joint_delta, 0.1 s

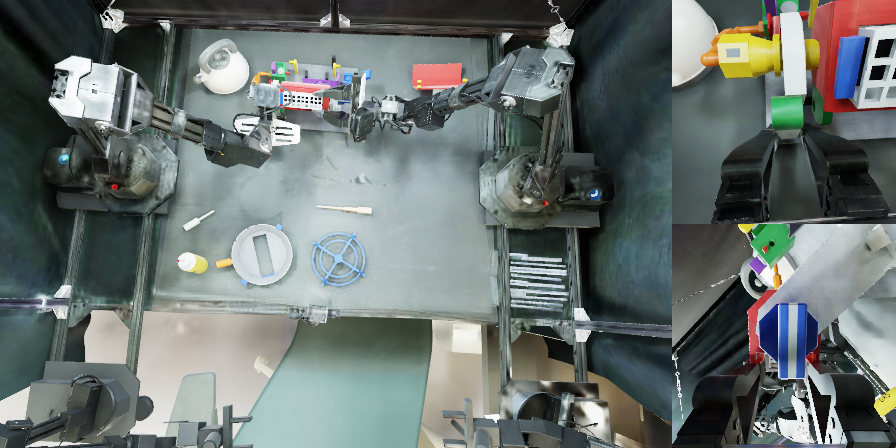R joints -25 23 39 -20 -59 -37, 159 27 115, 13 99 -10, -69 1 -73, 31. L joints 1 17 34 -121 -57 51, 156 139 28, 70 -2 -71, -5 -100 -2, 17. Camera -291 -28 1016, 18 0 -98, 4 -100 0

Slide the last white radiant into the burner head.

R493489524476490510469 L483514472492492499483
